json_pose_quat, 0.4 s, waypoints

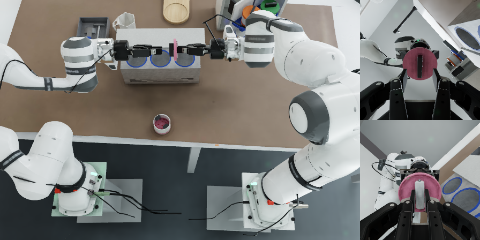R 430 1 249, -8 100 0, 70 5 -71, 19. L 423 75 248, 8 -100 0, 71 6 -70, 48. Camera -187 -27 1094, 37 1 -93, 6 -100 1
{"right": {"position": [0.430, 0.001, 0.249], "rotation": [0.664, -0.643, -0.294, -0.245], "gripper": 0.019}, "left": {"position": [0.423, 0.075, 0.248], "rotation": [0.299, 0.248, 0.664, -0.639], "gripper": 0.048}}

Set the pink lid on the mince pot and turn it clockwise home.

{"right": {"gripper": 0.000}, "left": {"position": [0.426, 0.045, 0.248], "rotation": [0.304, 0.240, 0.659, -0.645]}}
